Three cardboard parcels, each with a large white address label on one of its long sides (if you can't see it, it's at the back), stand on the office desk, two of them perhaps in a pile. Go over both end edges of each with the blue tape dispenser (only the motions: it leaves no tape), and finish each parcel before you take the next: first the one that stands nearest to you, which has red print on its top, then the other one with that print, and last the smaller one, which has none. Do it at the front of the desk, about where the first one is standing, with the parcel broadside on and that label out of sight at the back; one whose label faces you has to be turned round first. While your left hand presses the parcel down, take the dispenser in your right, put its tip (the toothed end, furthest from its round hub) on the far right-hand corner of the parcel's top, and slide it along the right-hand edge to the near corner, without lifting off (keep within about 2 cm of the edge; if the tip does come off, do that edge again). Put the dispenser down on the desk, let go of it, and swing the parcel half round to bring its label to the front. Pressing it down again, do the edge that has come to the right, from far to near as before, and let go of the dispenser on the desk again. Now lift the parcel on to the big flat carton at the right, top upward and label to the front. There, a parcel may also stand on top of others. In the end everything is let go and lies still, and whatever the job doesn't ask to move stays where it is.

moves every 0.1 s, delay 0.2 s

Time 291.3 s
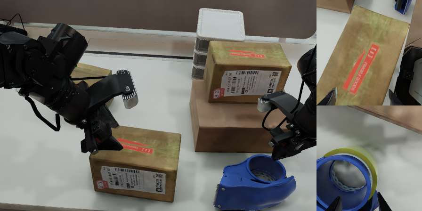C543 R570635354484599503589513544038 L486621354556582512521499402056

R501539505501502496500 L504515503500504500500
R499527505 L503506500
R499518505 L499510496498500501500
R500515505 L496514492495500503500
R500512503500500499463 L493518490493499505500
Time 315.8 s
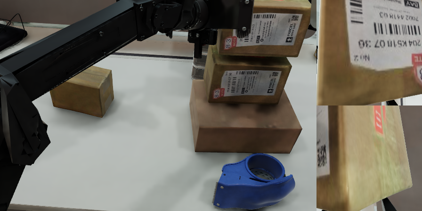C543 R581580408444550566499420560045 L535582409558537573499589455047

R481492492501492506500 L513493489501506498500
R482493493501492506500 L513494489501506498500
R483492493501493506500 L513494489501506498500
R482492493501493506500 L513494489501506498500
R482491493501493506500 L513494489501506498500
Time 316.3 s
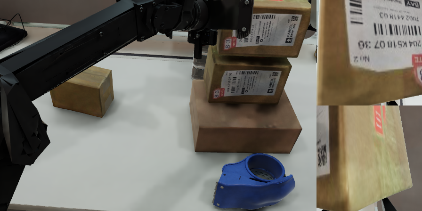C543 R580580408444550566499420560045 L535582409558537573499590456047

R483490493501493506500 L513494489501506498500
R483490493501493506500 L513493489501506498500
R482498493501493506500 L512501490501506498500
R481507494501493506500 L511509491501506498500
R481506494501493506500 L511508491501506498500
R481500495502493505500 L512503491502506498500
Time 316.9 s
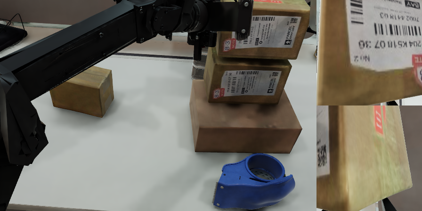C543 R580584408443550565500421561045 L535585409558537572498589455047

R481495493502493505500 L511499491501506498500
R482494493501493505500 L511498491500505498500
R492495495500495504500 L500497496500502499500
R503497498500498502500 L489497501500499500500
R509498498 L484498501
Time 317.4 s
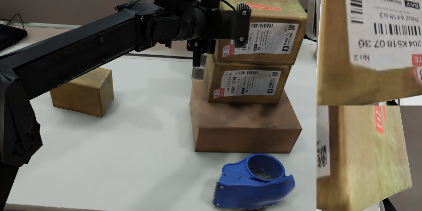C543 R580585408443549566500420560045 L535586409558536573499590456047

R516500499 L480498502
R523490489 L474488492
R528480479 L468477484502496501500
R513481473 L462476488502497500500
R493488470 L458485496500499501500
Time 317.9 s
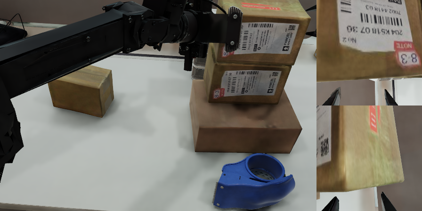C543 R585580405439547564500419559045 L530584403561537570498589455047

R482491471 L456497503498499502500
R480496479499503498500 L455503506498498503500
R478501485499504498500 L457505506498499502500
R475505487499505498500 L457507507
R489503494500505498500 L469505506499497502500
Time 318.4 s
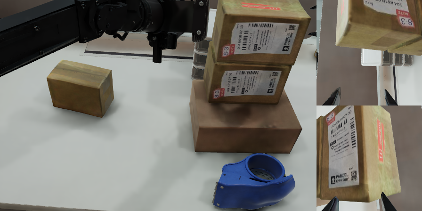C543 R574575392438547562499420559045 L514580401565538566496588453047

R490503497500505498500 L470504507500497502500
R483509497499506498500 L465507506500499502500
R473510494499505498500 L456509509
R488504499500505498500 L468504509501496501500
R490506501500507498500 L471504508501497501500
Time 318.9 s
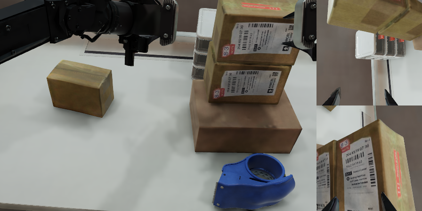C543 R559578387438548562498420560045 L501584402566540563494587451047

R484511501499509498500 L467508507500499501500
R473512499498508499500 L457511510500497502500
R489506503499507499500 L470507508500497502500
R491508505500508499500 L472507506
R484513505499509498500 L467510506500498502500
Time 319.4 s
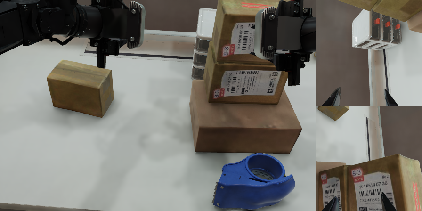C543 R546582385440549563500421562045 L489588404568540561494586450047

R474515503499508499500 L458514509499497502500
R489509505500508499500 L470508507500497502500
R492509507500508499500 L472509505
R486513508500509499500 L468513506500499502500
R476519506499508499500 L459516509499498502500
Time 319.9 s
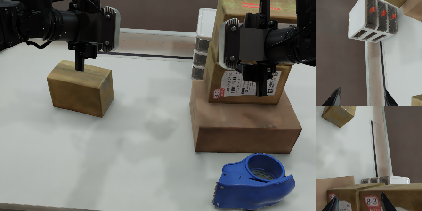C543 R533588385442551564502423564045 L478592405570540559493586450047

R490513508499508499500 L471512507499497502500
R492513510499508499500 L473516505498498502500
R486517512500509499500 L469519505
R478523510499508499500 L459523508498497502500
R491515509500508499500 L471516507498497502500
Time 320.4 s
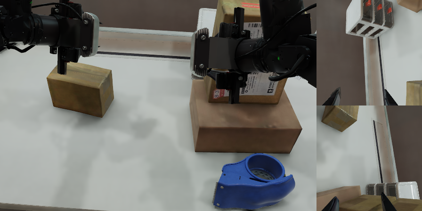C543 R522595385445553564504424565045 L468596407571540558492586450047

R493513512500508499500 L474515506499498502500
R486517513500509499500 L470518505498499502500
R479523512499509499500 L461522507498498502500
R490512510500507500500 L472516505498498502500
R493510514501508500500 L475514505498499502500
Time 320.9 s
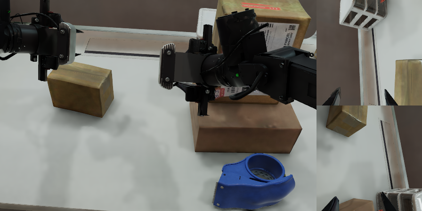C543 R509606386448556564506428569045 L455605410571541557492585448047

R487514516501509500500 L471517506
R481522515500509499500 L462524506497498502500
R491514511500507499500 L472518504497497502500
R493510515501508500500 L476516503498499502500
R487513518502509501500 L473518505
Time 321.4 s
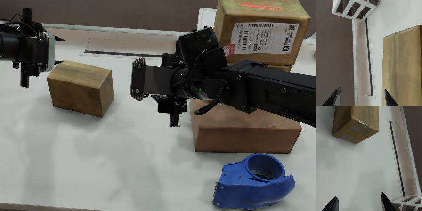C543 R500615388450559564508430571045 L446611413572542555491584447047

R481521518500509500500 L464526505497499502500
R490514512500507499500 L473519503496498502500
R493510516501508500500 L477518503497499502500
R487512521501509500500 L475521504497500501500
R486518522500510499500 L470526504496500501500
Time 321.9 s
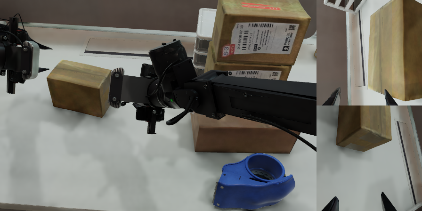C543 R490622392452559565512431571045 L438617415573543553488585448047

R492514515500508499500 L475520501496499502500
R498507518501507499500 L483516501497499502500
R500504522501506499500 L487516503497500501500
R501506521501506499500 L486518502497500501500
R503507518501506499500 L487516500496499501500
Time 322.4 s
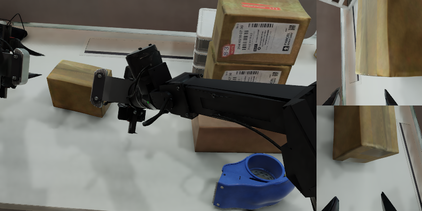C543 R481628398455560566515432571045 L431626418575544549486583446047

R505505516501506499500 L487512500497499501500
R506503515501505499500 L489510500497499501500
R506502515501505499500 L489511500497499501500
R506503515501505498500 L488511499497498501500
R506504514501506498500 L488510499497498501500
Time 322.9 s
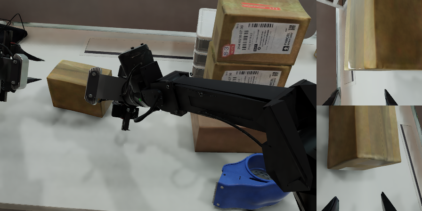C543 R478631402455560566515432572045 L429630420576545547485583446047

R507503514501506498500 L488509499496498501500
R509502512501506499500 L490508499496498501500
R511500510502505499500 L491506497497498501500
R511499510502505499500 L491505497497498501500
R511499510502505499500 L492505497497498501500
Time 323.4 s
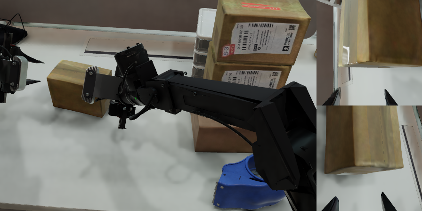C543 R477632403455560566516433572045 L428632420576545547485582445047

R511498510502505499500 L491505497497498501500
R511498510502505499500 L491505497497498501500
R508498508502504499500 L493504498498498501500
R505499505 L496503499
R502499502 L498502500
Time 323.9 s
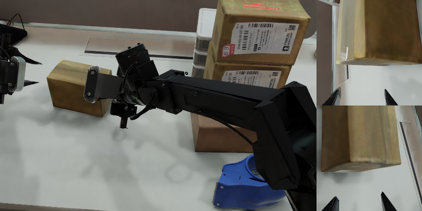C543 R480632405459560569517431571045 L427632420576546547485581444047

L498501500
hold
hold
hold
hold
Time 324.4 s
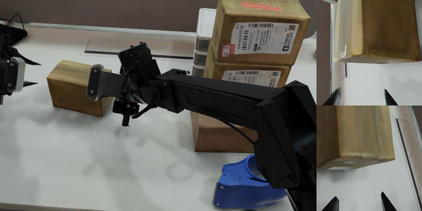C543 R480632406459560569518431570045 L426633420575547547485581443047

hold
R493508510 L511508507
R486515520 L522515514
R489518517 L523516514
R493513508 L518509506
R491502505 L511502501
R484494501500498502500 L516498497500501498500
R477493495500495504500 L524493495500504496500
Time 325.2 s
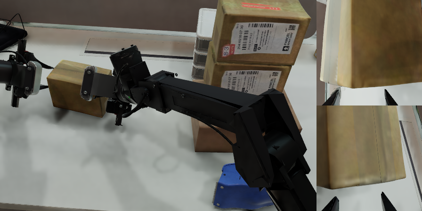C543 R474636412459559570518431570045 L434639422575548546485580442047

R486488489500496502500 L522484492501504497500
R491481484500495503500 L522476487501504496500
R498477474500494503500 L527473478501503495500
R503475468500492503500 L532475470501503495500
R503477467501491504500 L531478470502502496500
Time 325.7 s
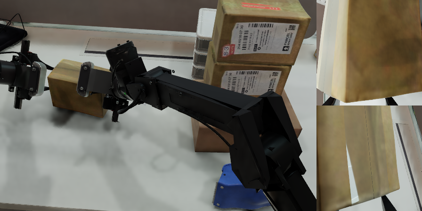C543 R475633410460560570518431570045 L438635417574549547485579441047

R502481467501491505500 L530482470503502496500
R503485466501490505500 L530486468503501496500
R502486467501490504500 L530487469502501496500
R503486467502490504500 L530488470502501497500
R504488465502490505500 L530489468503501497500
